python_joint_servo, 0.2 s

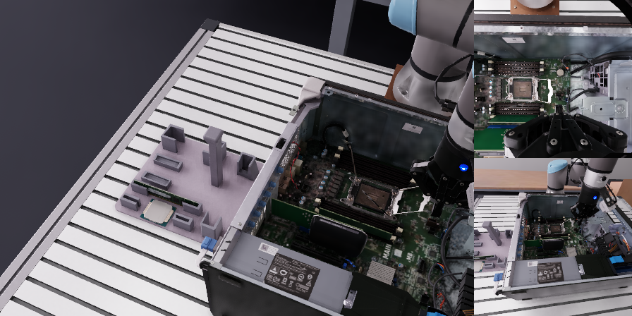R joints 80 -101 136 -126 -90 -10, 359 71 106, 0 0 -100, 0 100 0, 0. Camera 950 -21 828, -58 -27 -77, -41 91 0
arm.servo_j([1.397, -1.758, 2.377, -2.195, -1.576, -0.171])
arm.gripper.move(0.000)

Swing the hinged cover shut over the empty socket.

arm.servo_j([1.404, -1.759, 2.386, -2.204, -1.576, -0.164])
